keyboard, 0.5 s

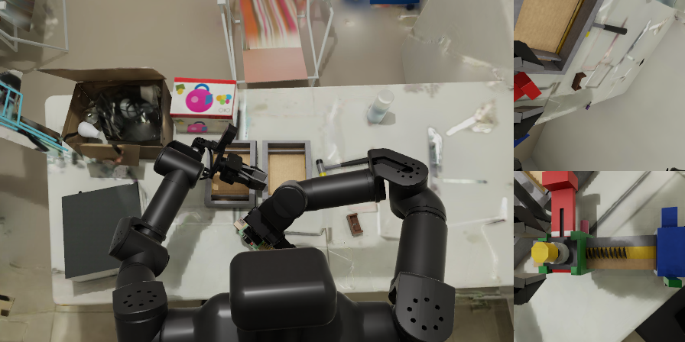R -23 1162 225, -15 98 13, -70 -1 -71, 41. L -4 1156 374, 91 29 -30, -6 -62 -79, 40. Camera 1308, -1 94 33, 100 1 0

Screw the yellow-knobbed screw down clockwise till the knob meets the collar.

R> a1 f3 k7 l7
